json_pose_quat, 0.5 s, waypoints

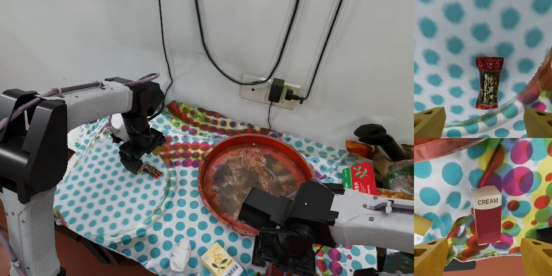R 83 -156 69, -1 0 -100, -24 -97 0, 61. L 359 171 63, -1 1 -100, 85 -53 -1, 65. Camera -97 -6 674, 66 1 -75, 1 -100 0
{"right": {"position": [0.083, -0.156, 0.069], "rotation": [0.001, 0.993, -0.121, -0.004], "gripper": 0.061}, "left": {"position": [0.359, 0.171, 0.063], "rotation": [0.006, -0.873, -0.487, 0.003], "gripper": 0.065}}

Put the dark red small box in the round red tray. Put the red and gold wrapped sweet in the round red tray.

{"right": {"position": [0.078, -0.162, 0.023], "rotation": [0.008, 0.997, -0.081, -0.006]}, "left": {"position": [0.358, 0.164, 0.016], "rotation": [0.007, -0.884, -0.468, 0.006], "gripper": 0.064}}
